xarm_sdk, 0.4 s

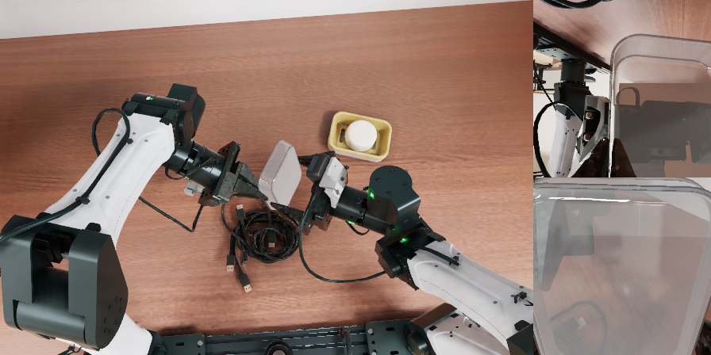R 277 -23 151, 48 84 -26, 87 -49 -1, 90. L 253 29 171, -34 -80 -51, 93 -36 -5, 1. Camera 72 30 786, 32 -2 -95, -7 -100 0
right.set_servo_cartesian([277.1, -22.9, 150.8, -178.5, -75.0, 58.9])
right.set_gripper_position(796)
left.set_servo_cartesian([252.9, 28.7, 170.8, -174.8, 59.5, 73.2])
left.set_gripper_position(13)

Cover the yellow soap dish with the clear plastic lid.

right.set_gripper_position(760)
left.set_servo_cartesian([252.9, 28.5, 171.1, -174.8, 59.6, 73.2])
left.set_gripper_position(256)
